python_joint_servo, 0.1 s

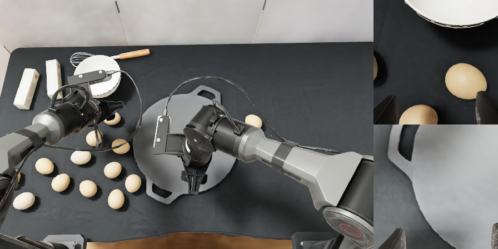R joints 54 104 -73 3 60 -32, 201 -10 132, -3 10 -99, 99 -10 -4, 63. L joints -20 99 -50 34 31 -62, 351 246 99, 39 16 -91, 27 -96 -5, 59. Camera -2 -8 866, 38 2 -92, -1 -100 -2
right.servo_j([0.939, 1.813, -1.277, 0.061, 1.047, -0.555])
right.gripper.move(0.063)
left.servo_j([-0.353, 1.724, -0.878, 0.585, 0.539, -1.075])
left.gripper.move(0.059)

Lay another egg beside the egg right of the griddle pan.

right.servo_j([1.063, 2.046, -1.526, 0.083, 1.045, -0.672])
right.gripper.move(0.062)
left.servo_j([-0.149, 1.723, -0.817, 0.665, 0.468, -1.242])
left.gripper.move(0.058)
